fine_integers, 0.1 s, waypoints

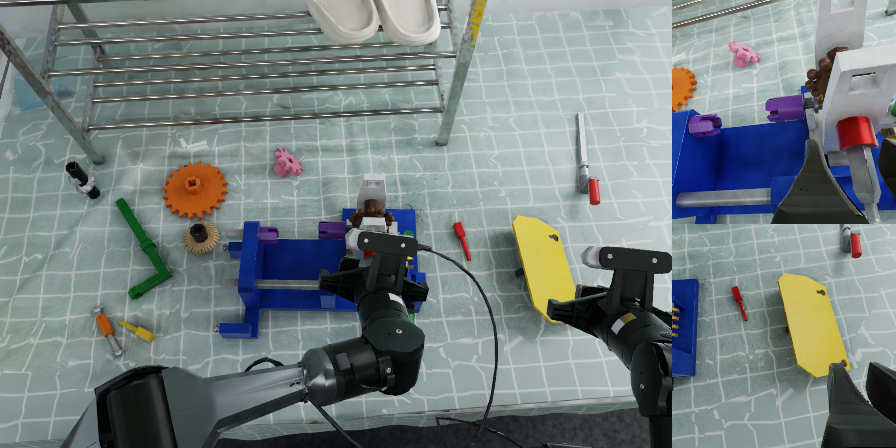R 204 -333 207, 59 -12 -80, -17 -99 3, 19. L 286 -53 153, 76 6 -65, -10 -97 -21, 41. Camera -8 -1 899, 43 -1 -90, -5 -100 -1
20369,-33320,20659,28928,-2306,9726,1858,28601,-5253,15303,-27113,2748,-12332,4125

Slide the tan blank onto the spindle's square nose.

20381,-33253,20665,28949,-2309,9727,1822,29945,1689,16303,-27757,5060,-10447,4216
